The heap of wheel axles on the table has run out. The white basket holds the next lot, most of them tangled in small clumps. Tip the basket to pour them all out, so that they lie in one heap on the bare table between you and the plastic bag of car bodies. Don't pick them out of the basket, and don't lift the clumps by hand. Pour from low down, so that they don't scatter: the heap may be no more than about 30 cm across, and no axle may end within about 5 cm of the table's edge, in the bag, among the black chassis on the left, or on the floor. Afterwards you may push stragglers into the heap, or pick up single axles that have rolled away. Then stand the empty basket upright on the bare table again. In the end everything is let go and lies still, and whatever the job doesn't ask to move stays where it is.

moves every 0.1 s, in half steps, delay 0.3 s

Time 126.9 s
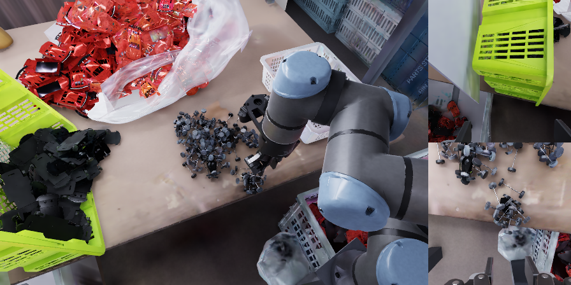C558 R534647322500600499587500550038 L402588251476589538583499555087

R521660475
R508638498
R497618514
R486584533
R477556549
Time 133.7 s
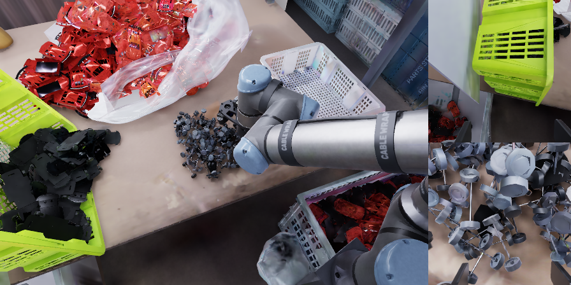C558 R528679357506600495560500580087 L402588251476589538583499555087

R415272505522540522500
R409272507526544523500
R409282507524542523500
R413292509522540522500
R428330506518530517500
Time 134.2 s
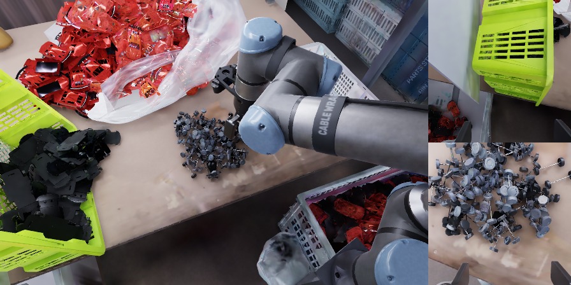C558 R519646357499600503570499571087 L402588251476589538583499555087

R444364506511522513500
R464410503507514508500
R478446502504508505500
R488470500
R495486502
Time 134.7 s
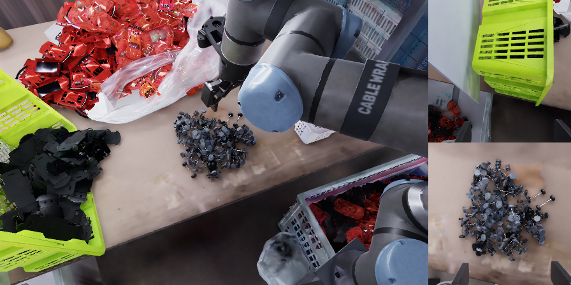C558 R507618358491598515582499557087 L402588251476589538583499555087

R497492501
R500496500
hold
hold
hold
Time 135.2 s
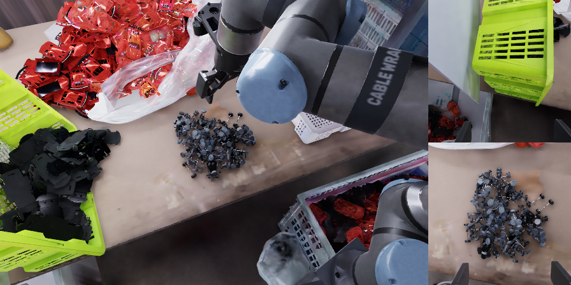C558 R505613358490598516584500554087 L402588251476589538583499555087

hold
hold
hold
hold
hold
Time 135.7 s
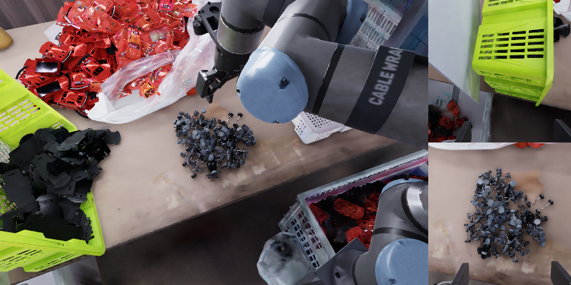C558 R505613358489598516584500554087 L402588251476589538583499555087

hold
hold
hold
hold
hold
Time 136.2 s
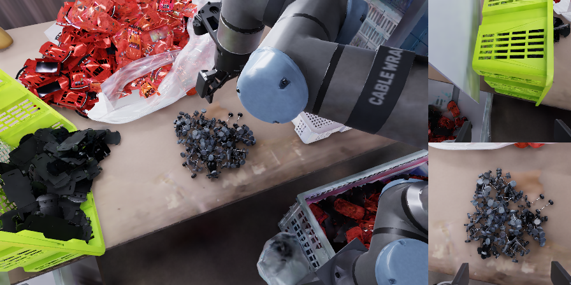C558 R505613358490598516584500554087 L402588251476589538583499555087

hold
hold
hold
hold
hold
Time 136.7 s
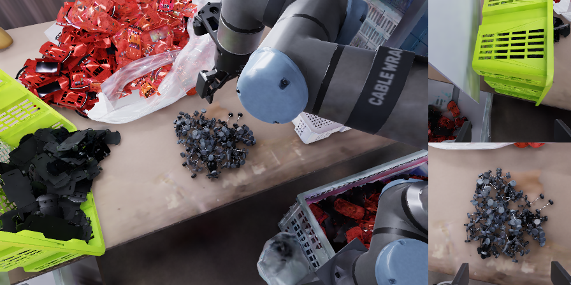C558 R505613358490598516584500555087 L402588251476589538583499555087

done
